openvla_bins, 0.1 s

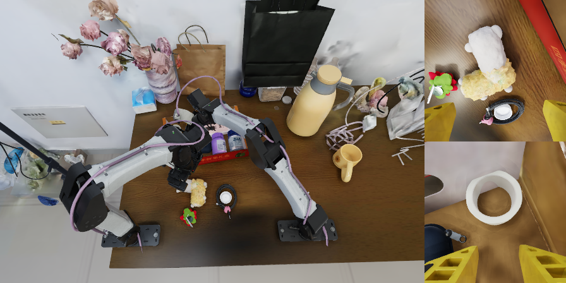R -108 -51 1049, -55 32 78, 16 -87 47, 36. L -84 114 834, 5 47 88, 42 -81 41, 79. Camera 919, -2 -49 -87

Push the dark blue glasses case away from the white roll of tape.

128 128 128 128 128 128 82 128 129 130 128 128 128 216
